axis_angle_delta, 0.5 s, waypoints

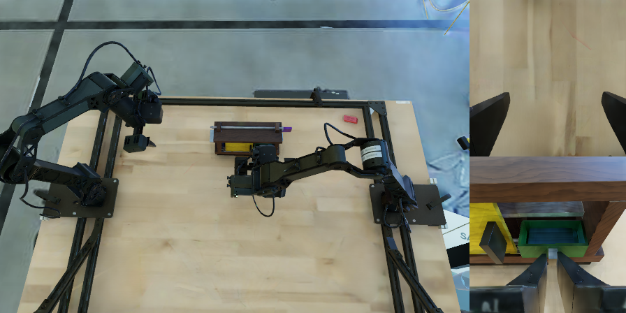R 140 -66 48, 81 0 -59, 0 -100 0, 8. L 165 272 147, 0 -33 -94, -100 1 0, 79. Camera -311 15 1023, 42 1 -91, 2 -100 0

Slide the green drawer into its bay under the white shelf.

right position: 0.2 0.0 0.0; rotation: -0.19 -0.52 -0.83 0.3; gripper: 2.3
left position: 0.0 0.0 0.1; rotation: -0.50 -0.26 0.83 0.2; gripper: 8.0
